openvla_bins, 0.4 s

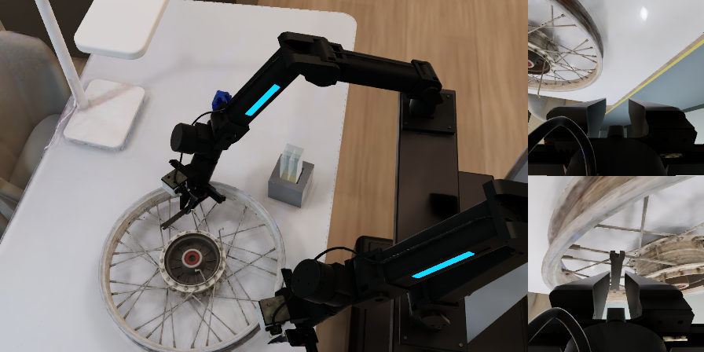R -186 75 1288, -39 84 37, 72 53 -44, 13. L 14 282 977, -66 54 52, 27 82 -50, 25. Camera 1218, 0 -53 -85

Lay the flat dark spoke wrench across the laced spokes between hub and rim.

128 131 133 128 128 128 0 128 128 128 128 128 128 78
